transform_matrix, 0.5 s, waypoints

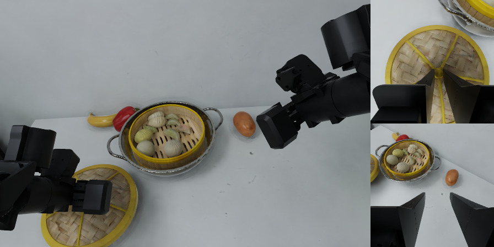R 367 -165 221, 56 38 -74, 56 -83 0, 40. L 294 259 93, 46 -6 -89, -12 -99 0, 11. Camera 35 3 549, 71 3 -70, -3 -100 -8
right matrix: 0.614 0.555 0.562 0.367 0.408 -0.832 0.376 -0.165 0.676 -0.002 -0.737 0.221; gripper: 0.040
left matrix: 0.880 -0.124 0.459 0.294 -0.109 -0.992 -0.059 0.259 0.463 0.002 -0.887 0.093; gripper: 0.011

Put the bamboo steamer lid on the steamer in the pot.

right matrix: 0.615 0.554 0.561 0.367 0.406 -0.833 0.376 -0.166 0.675 -0.003 -0.737 0.221
left matrix: 0.871 -0.124 0.475 0.295 -0.109 -0.992 -0.060 0.259 0.479 0.000 -0.878 0.151; gripper: 0.000
